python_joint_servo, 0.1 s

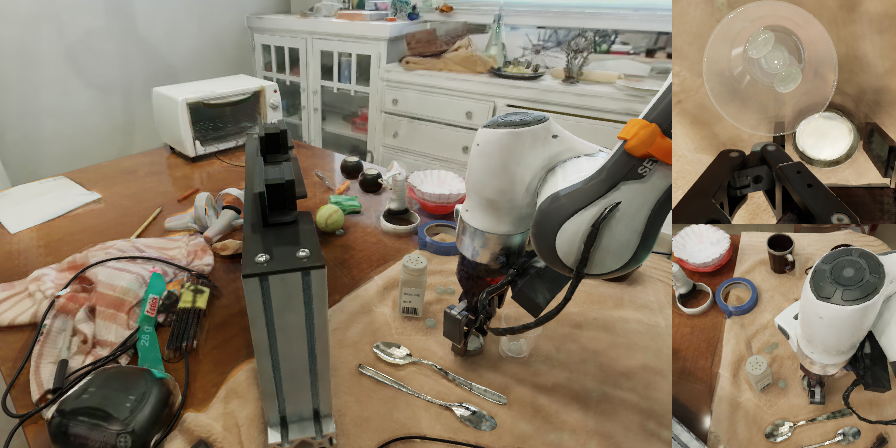R joints 8 13 -2 -146 0 158 22, 450 49 14, 0 0 -100, 28 96 0, 60. Camera 380 542 491, 46 -73 -51, -85 -53 -1
arm.servo_j([0.137, 0.227, -0.032, -2.550, -0.008, 2.763, 0.388])
arm.gripper.move(0.060)

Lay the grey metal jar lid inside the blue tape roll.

arm.servo_j([0.137, 0.229, -0.032, -2.550, -0.008, 2.766, 0.386])
